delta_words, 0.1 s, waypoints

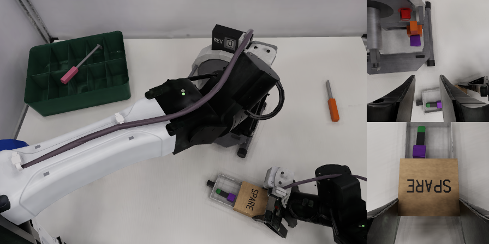R 152 680 159, -78 53 34, 40 0 92, 72. L 95 483 295, 42 66 63, 86 -8 -50, 30. Camera 703, -5 86 50, 100 5 0

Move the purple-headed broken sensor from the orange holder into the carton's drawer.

R away 1 cw 1 close 12 L right 5 down 4 away 39 tipaway 1 ccw 4 tipleft 2 open 1
